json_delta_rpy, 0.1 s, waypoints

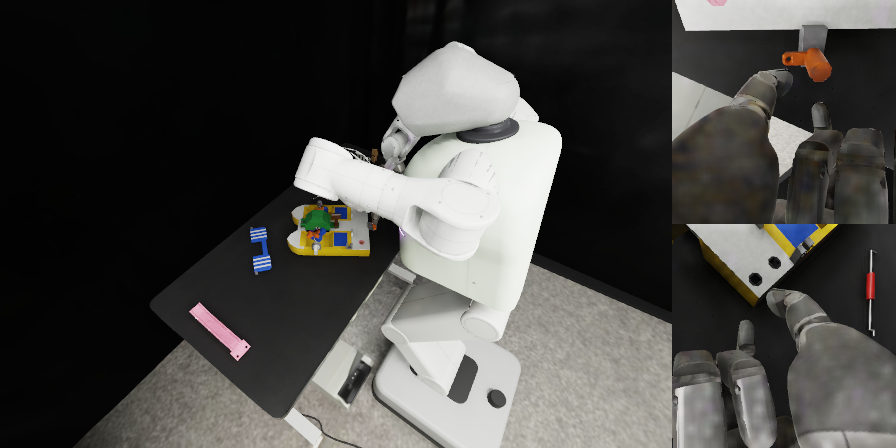R 344 -221 94, 23 81 -54, 60 31 73, 25, tips -45 -79 196, -44 -113 197, -24 -79 96, -4 -83 91, 16 -88 80. L 260 -97 102, 26 -8 -96, -23 -97 2, 32, tips -45 74 198, -44 114 197, -25 76 100, -5 79 94, 14 83 85. Camera -22 656 935, 36 -57 -74, -84 -54 0

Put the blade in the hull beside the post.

{"right": {"position": {"x": 8.2, "y": -19.8, "z": 0.5}, "rotation": {"roll": -4.5, "pitch": -1.3, "yaw": 1.2}, "thumb": {"thumb_x": -0.2, "thumb_y": 0.4, "thumb_z": 0.2}, "index": {"index_x": -0.2, "index_y": -0.6, "index_z": 0.2}, "ring": {"ring_x": 0.1, "ring_y": 0.1, "ring_z": 0.2}, "little": {"little_x": -0.1, "little_y": -0.1, "little_z": -0.1}}, "left": {"position": {"x": 0.4, "y": 0.3, "z": 0.0}, "rotation": {"roll": -0.1, "pitch": 0.5, "yaw": 0.0}, "grip": 0.36, "thumb": {"thumb_x": 0.1, "thumb_y": 0.3, "thumb_z": -0.1}, "index": {"index_x": 0.1, "index_y": -0.4, "index_z": -0.1}, "ring": {"ring_x": 0.0, "ring_y": 0.1, "ring_z": -0.1}}}
